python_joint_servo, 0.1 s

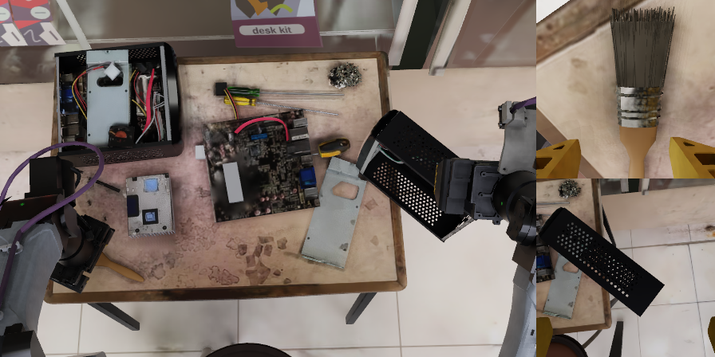R joints -13 77 98 -82 -6 -12, 280 -280 300, 48 -1 -88, 0 -100 1, 93. L joints 11 82 43 -53 0 -58, 194 268 27, -5 -1 -100, 93 -36 -4, 51. Camera 54 -22 1052, 27 1 -96, 6 -100 0
right.servo_j([-0.234, 1.352, 1.702, -1.433, -0.108, -0.212])
right.gripper.move(0.093)
left.servo_j([0.200, 1.432, 0.743, -0.933, 0.004, -1.006])
left.gripper.move(0.051)

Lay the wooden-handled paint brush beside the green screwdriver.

left.servo_j([0.197, 1.455, 0.692, -0.812, 0.002, -1.008])
